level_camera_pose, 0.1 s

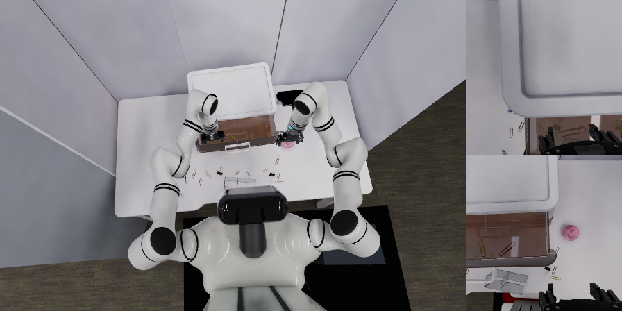R 195 1021 383, 0 100 0, 99 0 13, 63. L -95 1106 420, 0 100 0, 99 0 15, 63. Camera 1324, -1 95 31, 100 1 0
R549755346500600500599500513063 L476777355500600500599500515063

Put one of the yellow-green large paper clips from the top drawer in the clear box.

L476777355500600501599500515056
